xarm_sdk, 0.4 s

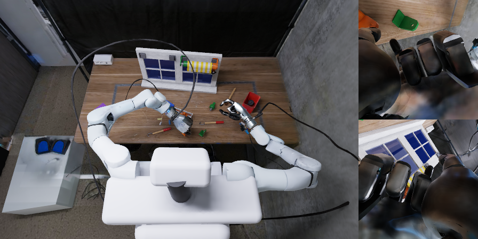R 457 -222 230, 19 95 -25, -98 16 -11, 19, tips -20 -146 242, -20 -174 242, -5 -142 145, 20 -138 143, 37 -147 131. L 379 -28 96, 31 -33 -89, -54 -83 12, 19, tips -41 152 229, -40 180 226, -20 155 132, 0 156 130, 15 166 116. Camera -180 -10 1308, 46 2 -89, 2 -100 -2
right.set_servo_cartesian([457.2, -221.6, 229.9, -155.5, 73.9, -75.8])
right.set_gripper_position(173)
right.move_thumb(-20.3, -146.2, 242.2)
right.move_index(-19.7, -174.2, 242.0)
right.move_middle(-5.0, -142.1, 144.8)
right.move_ring(20.5, -138.0, 143.3)
right.move_little(36.7, -147.4, 131.1)
left.set_servo_cartesian([378.9, -28.1, 95.9, 172.1, -25.9, -29.3])
left.set_gripper_position(170)
left.move_thumb(-40.5, 151.8, 228.6)
left.move_index(-40.1, 180.0, 226.2)
left.move_middle(-19.7, 154.6, 132.4)
left.move_ring(0.2, 155.6, 130.2)
left.move_little(14.8, 166.0, 116.0)

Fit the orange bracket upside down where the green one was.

right.set_servo_cartesian([457.2, -221.6, 230.2, -155.7, 73.9, -76.0])
right.set_gripper_position(193)
right.move_thumb(-20.1, -146.6, 242.0)
right.move_index(-19.5, -173.6, 241.8)
right.move_ring(20.5, -137.9, 143.5)
left.set_servo_cartesian([375.3, -18.0, 67.2, 172.1, -25.3, -29.4])
left.set_gripper_position(198)
left.move_thumb(-40.4, 152.1, 228.5)
left.move_index(-40.0, 179.7, 226.1)
